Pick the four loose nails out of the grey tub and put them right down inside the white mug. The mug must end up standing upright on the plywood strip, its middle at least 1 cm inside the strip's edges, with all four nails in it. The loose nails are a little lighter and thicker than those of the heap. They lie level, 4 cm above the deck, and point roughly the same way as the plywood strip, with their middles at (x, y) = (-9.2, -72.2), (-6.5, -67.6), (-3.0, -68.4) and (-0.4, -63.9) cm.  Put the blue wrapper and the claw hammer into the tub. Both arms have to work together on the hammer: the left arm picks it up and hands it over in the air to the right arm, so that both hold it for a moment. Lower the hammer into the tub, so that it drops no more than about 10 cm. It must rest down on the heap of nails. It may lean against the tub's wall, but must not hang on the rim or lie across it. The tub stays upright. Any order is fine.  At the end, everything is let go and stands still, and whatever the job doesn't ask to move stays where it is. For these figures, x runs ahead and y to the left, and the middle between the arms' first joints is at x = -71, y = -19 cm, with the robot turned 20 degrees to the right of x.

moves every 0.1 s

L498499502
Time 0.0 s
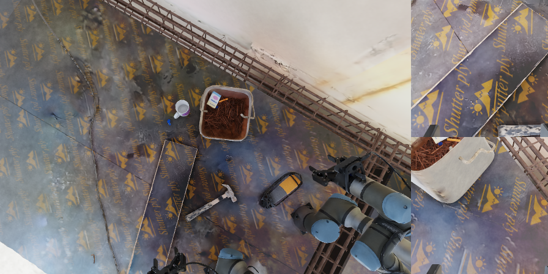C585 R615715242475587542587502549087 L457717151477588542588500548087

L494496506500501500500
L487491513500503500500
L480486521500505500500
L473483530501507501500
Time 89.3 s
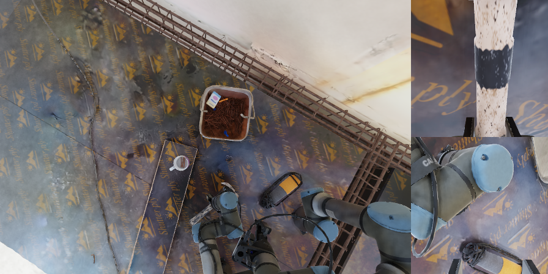C585 R545703180506597525537475590055 L509806176483594470566488425029

L517475505498473491490
L520469505497470491490
L522462505495466491490
L523456506493464490490
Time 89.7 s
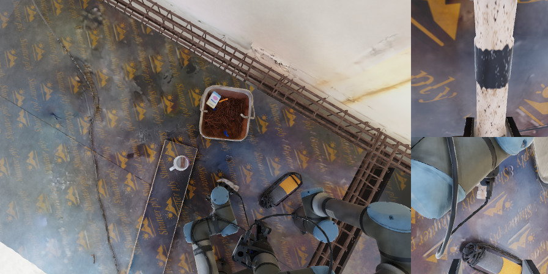C585 R545703180506597525537475590055 L515796177504593465585478452029

L524449507491462490490
L525442506490461490490
L526436506487460491490
L526433507485460491490
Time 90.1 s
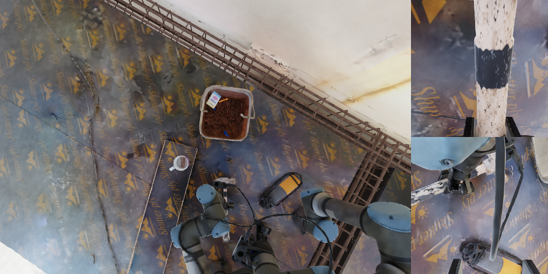C585 R545703180506597525537475590055 L526772180538585463592462509029

L525430508484461491490
L523429508483463491490
L521429508482465491490
L518432508482468492490
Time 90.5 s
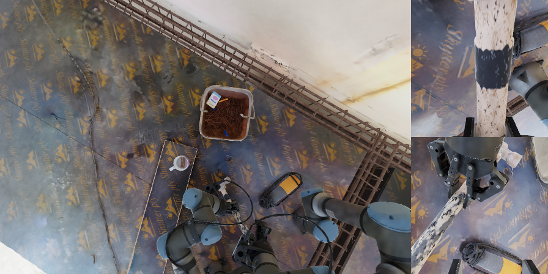C585 R545703180506597525537475590055 L534746182563571469572461557029

L516436508482471492490
L513442508483474493490
L511450507485478493490
L508459506488482495490
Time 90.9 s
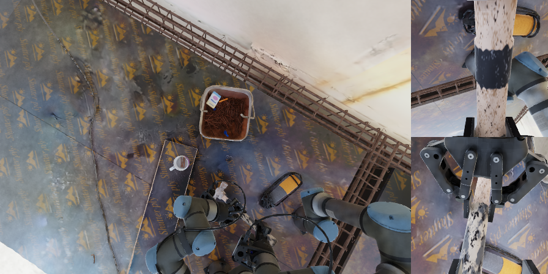C585 R545703180506597525537475590055 L539725185578559478546471584029

L506469504491487496490
L503481503494492497490
L501492501498497498490
L500498501
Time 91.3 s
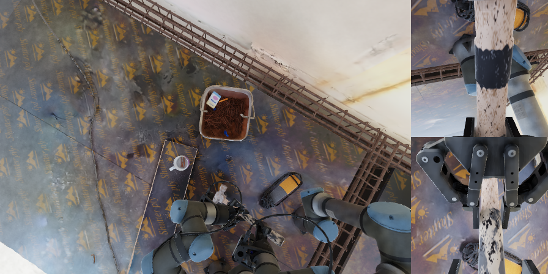C585 R545703180506597525537475590055 L540718186581555482537475589029

hold
hold
hold
R500509502
R501529507
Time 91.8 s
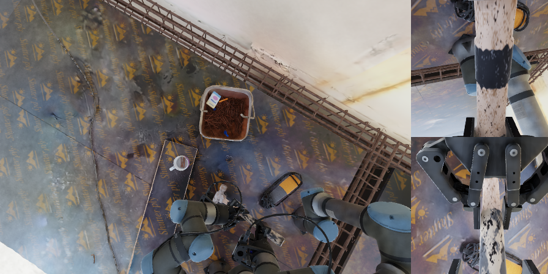C585 R545705180506597525537475590055 L540718186581555482537475589029

R502546512
R504543513
R502522507
R501506503
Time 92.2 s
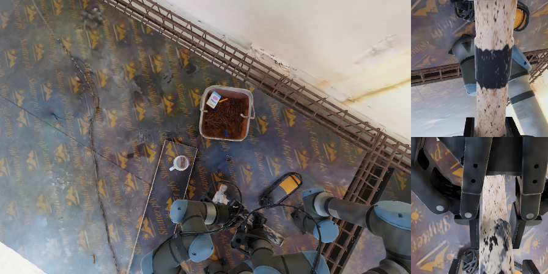C585 R546718183506597525537475590055 L540718186581555482537475589029

hold
hold
hold
R500500501500500500460
R500500500500500500460
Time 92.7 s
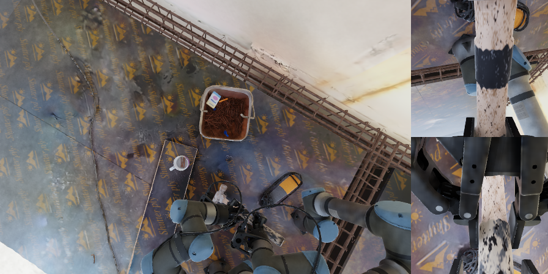C585 R546718184506597525537475590046 L540718186581555482537475589029

R500500500500500500460
R500500500500500500462
R499500499499500500470
R499500499499500500470
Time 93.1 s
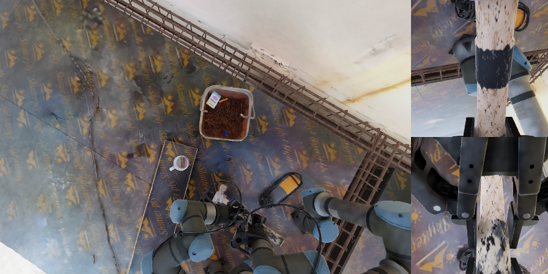C585 R546718184506597525537475590030 L540719186581555482537475589029

R499500499500500500470
hold
hold
hold
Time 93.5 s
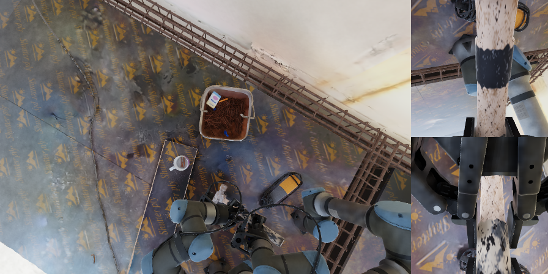C585 R546718184506597525537475589030 L540719186581555482537475589029

hold
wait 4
L501500500500500500535
L501500500500500500535
L501500500500500500535
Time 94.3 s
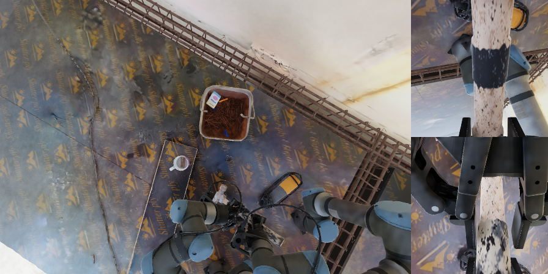C585 R546718184506597525537475590030 L540718186581555482537475589042

L500500499500500501528
L500500499500500501516
hold
hold
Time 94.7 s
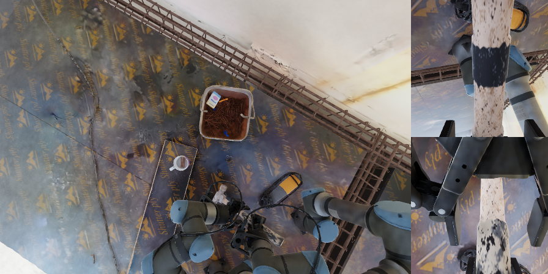C585 R546718184506597525537475590030 L540718186581556482537475589064

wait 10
L487497503500498500500
L457488509500493500500
L419478512500488500500
L396472508500484500500
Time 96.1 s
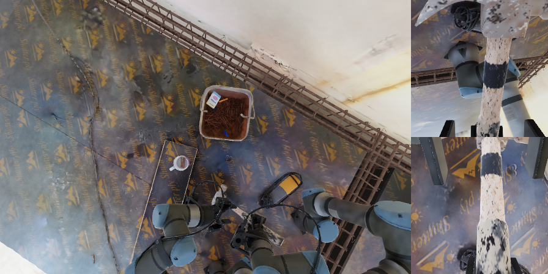C585 R546718184506597525537475590030 L522713189582556490528475593064

L399474499500485500500
L428482495500489500500
L466492497500495499500
L491499500
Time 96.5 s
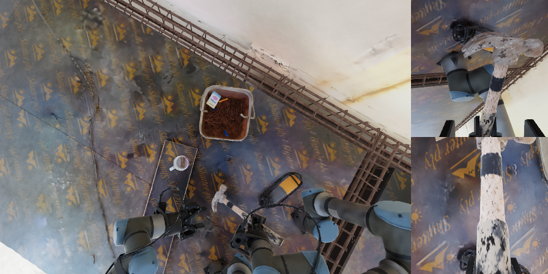C585 R546718184506597525537475590030 L499707188583556500516475595064

L499500501
hold
hold
R496499504499504500490
R483497516499513502490
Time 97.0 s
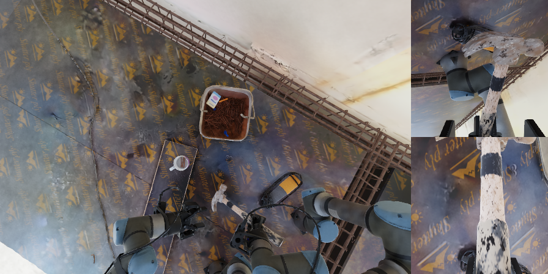C585 R546718184506597525537475589030 L499707188583555500516475595064

R466496536498527504490
R450497559497539505490
R443502583496549506490
R443510606497554507490
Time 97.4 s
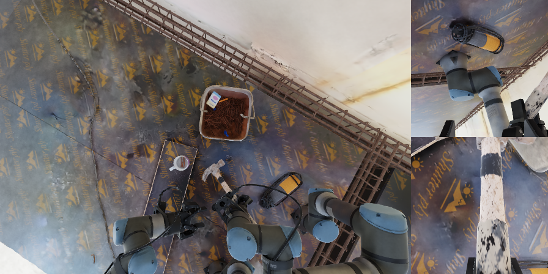C585 R527717208510598516579482558030 L498707188583555500516475595064

R452520625497558508490
R466529636497557507490
R483535637497554506490
R498536625498546505490
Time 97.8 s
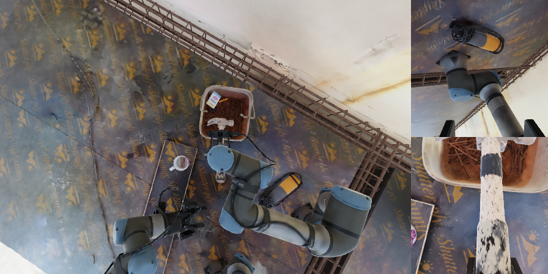C585 R516725251510599507600490499030 L498707188583555500516475595064

R507532602499536504490
R509522565499523503490
R505510529499510501490
R501503506
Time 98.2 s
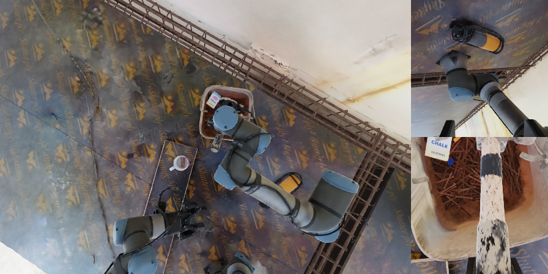C585 R519734279508600503594494466030 L498707188583555500516475595064

hold
hold
hold
R499513507501502499490
R498545525503509498490
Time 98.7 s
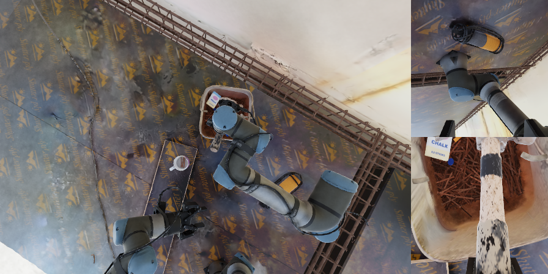C585 R518735279508600503594494466030 L498707188583555500516475595064

R500585546507517495490
R508616559509523493490
R517624557510524493490
R523611546509521495490
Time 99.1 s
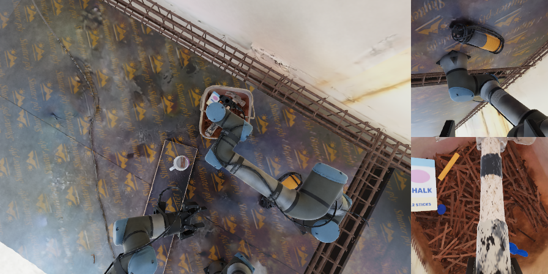C585 R521777299518598511579492440030 L498707188583555500516475595064

R520575529507515496490
R511534513503507498490
R503508504
hold
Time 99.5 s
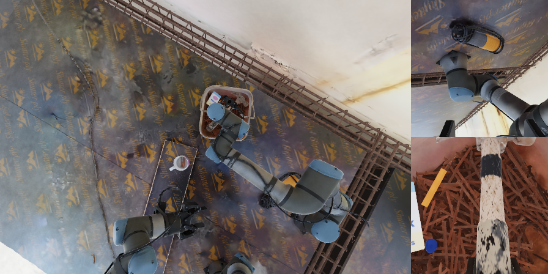C585 R525791304521597513573493432030 L498707188583555500516475595064

hold
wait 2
R501505501502500499490
R501509500503500497490
R501512500504500496490
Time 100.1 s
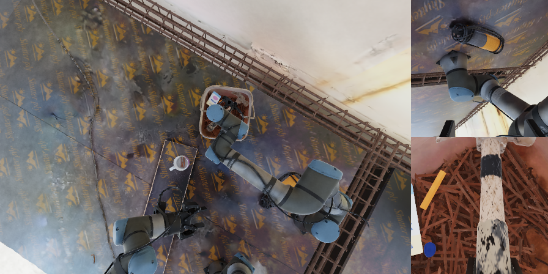C585 R526792305523596515573493432030 L498707188583555500516475595064

R499510499504500497490
R500510499503500497490
R500509499503500497490
R500507500502500497490
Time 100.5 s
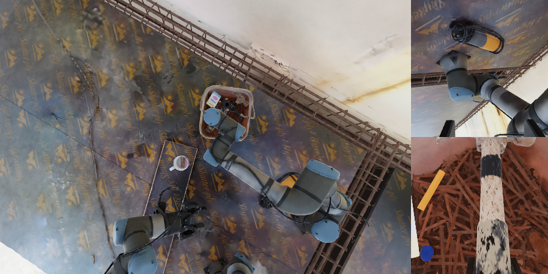C585 R525796305527594519573493432030 L498707188583555500516475595064

R500507500502500498490
R500505499
R500502499501500499525
R500500499500500500525
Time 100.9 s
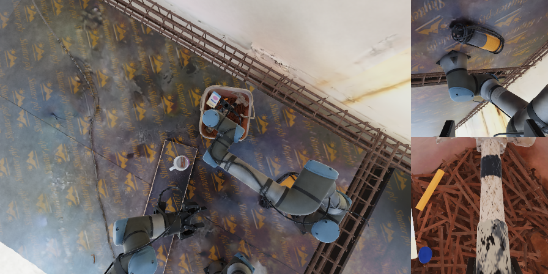C585 R525797305528594520573493432033 L498707188583555500516475595064

R500500500500500500525
R500500499500500500518
R501500500500500500505
hold
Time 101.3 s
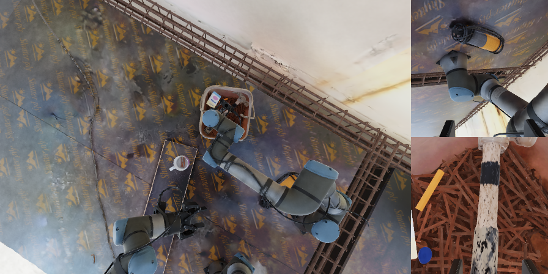C585 R525797305528594520573493432055 L498707188583555500516475595064

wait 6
R498494499
R497489497
R495484496
R495488497
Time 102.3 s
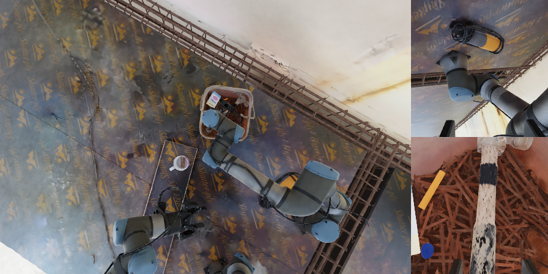C585 R525794304528594520573493432055 L498707188583555500516475595064

R497493499
R499498499
hold
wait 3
R497473495501499501500
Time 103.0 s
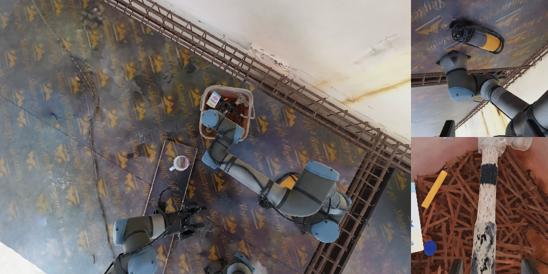C585 R524792303528594520573493432055 L498707188583555500516475595064

R496414484503497503500
R500362472505495504500
R502398479504497503500
R505433484502498502500
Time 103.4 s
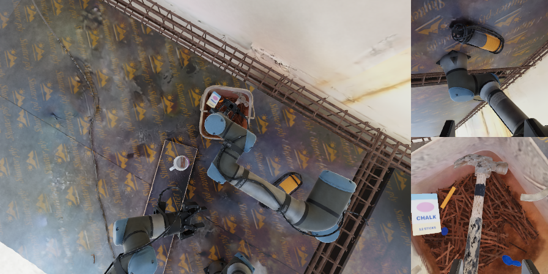C585 R524755296523594526576499435055 L498707188583555500516475595064

R503476494
R502482495
hold
hold
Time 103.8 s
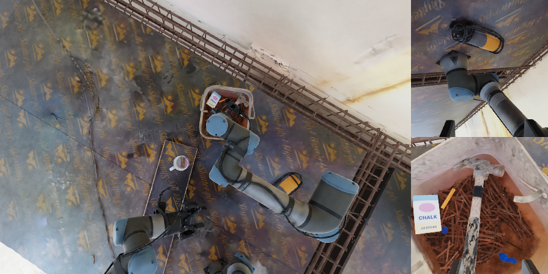C585 R525750294523594526576500435055 L498707188583555500516475595064

hold
hold
hold
hold
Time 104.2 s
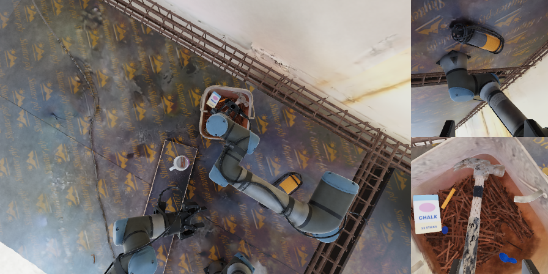C585 R525750294522594526576500435055 L498707188583555500516475595064

hold
hold
hold
hold
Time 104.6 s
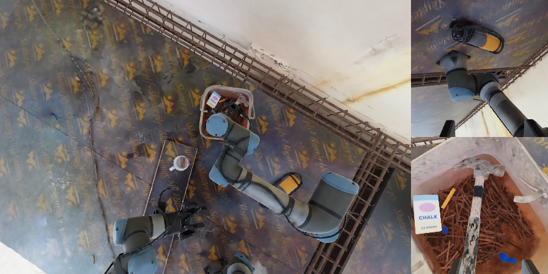C585 R525750294522594526576500435055 L498707188583555500516475595064

hold
hold
hold
hold
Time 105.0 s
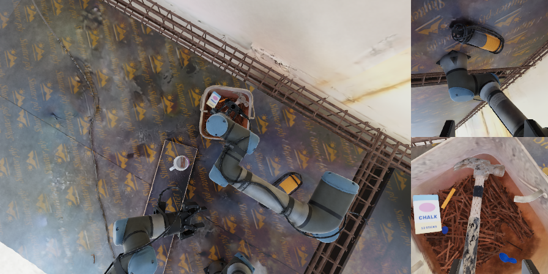C585 R525750294522594526576500435055 L498707188583555500516475595064

done
